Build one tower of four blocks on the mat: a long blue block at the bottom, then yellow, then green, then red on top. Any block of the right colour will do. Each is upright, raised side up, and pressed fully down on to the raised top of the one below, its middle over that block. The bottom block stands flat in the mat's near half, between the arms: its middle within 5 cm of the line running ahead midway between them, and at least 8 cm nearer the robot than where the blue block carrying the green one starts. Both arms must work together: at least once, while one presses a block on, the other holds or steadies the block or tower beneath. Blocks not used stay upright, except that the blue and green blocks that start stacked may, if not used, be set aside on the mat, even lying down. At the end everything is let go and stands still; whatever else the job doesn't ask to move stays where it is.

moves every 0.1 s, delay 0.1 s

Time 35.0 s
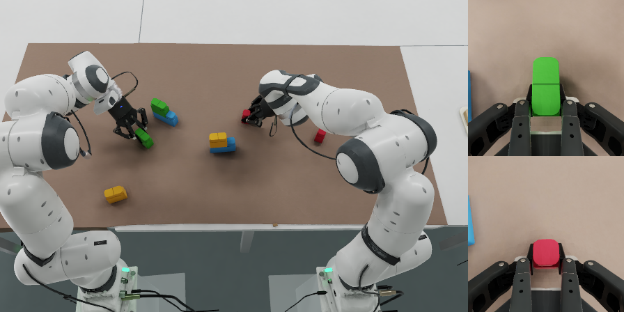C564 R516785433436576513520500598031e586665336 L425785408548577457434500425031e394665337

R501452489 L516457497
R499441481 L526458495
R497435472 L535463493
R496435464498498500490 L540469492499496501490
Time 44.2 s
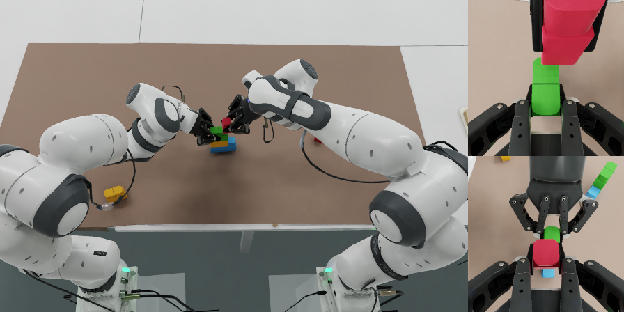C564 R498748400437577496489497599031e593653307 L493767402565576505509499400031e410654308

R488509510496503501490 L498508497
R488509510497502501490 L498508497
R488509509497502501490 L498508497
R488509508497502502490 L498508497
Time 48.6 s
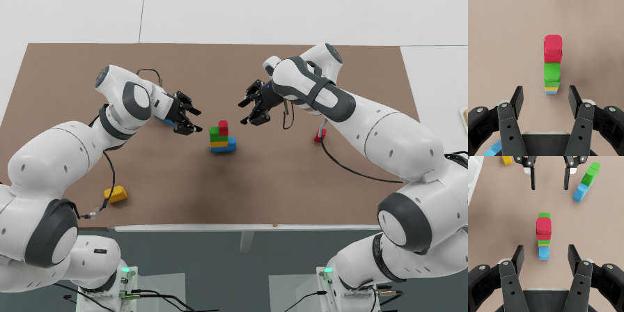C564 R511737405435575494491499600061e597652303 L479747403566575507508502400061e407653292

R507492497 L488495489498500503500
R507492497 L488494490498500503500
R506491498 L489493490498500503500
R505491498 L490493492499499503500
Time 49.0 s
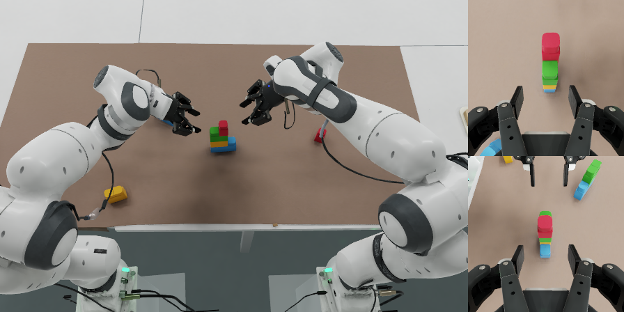C564 R512737404436576494491500600061e598652302 L478747402566575506508501400061e407653291

R503493499 L493494494
R501497500 L496496495
L498499497
R500503500
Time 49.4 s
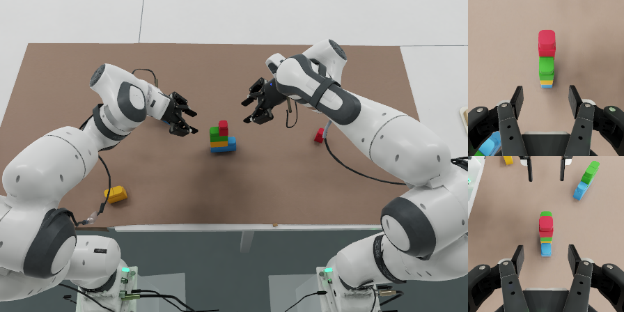C564 R513734404436577495492500600061e598651300 L475745400564577506509500400061e407653288

R500503500 L501502501
R500503500 L501502502
R500503500 L501501503
R500503500 L502501503
R500503501 L502501503
R499502501 L502501503
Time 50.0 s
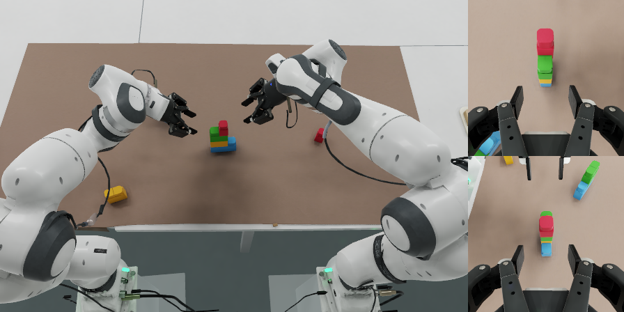C564 R513734404436577494492501600061e598651300 L475745399564577506509500400061e407653287

R499502501 L502501503
R499501501 L502501503
R499501501 L502501503
R499501502 L502501503
R499501502 L502501503
R499501502 L502500502
R499501502 L501500502
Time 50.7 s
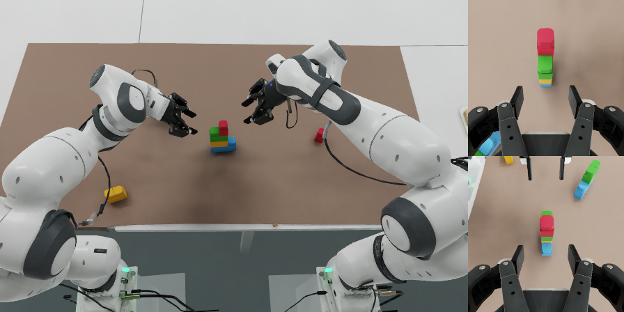C564 R513734404436577494492501600061e598651300 L475745400564577506509500400061e407653287

R499501502
hold
hold
hold
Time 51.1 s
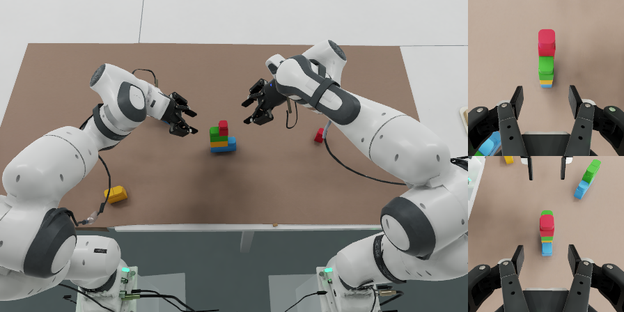C564 R513735404436577494492501600061e598651301 L476745400564577506509500400061e407653288

R499499502
R499499502
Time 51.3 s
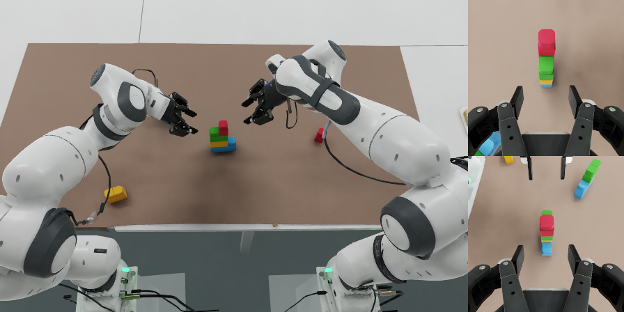C564 R513735404436577494492501600061e598651301 L476745400564577506509500400061e407653288

done
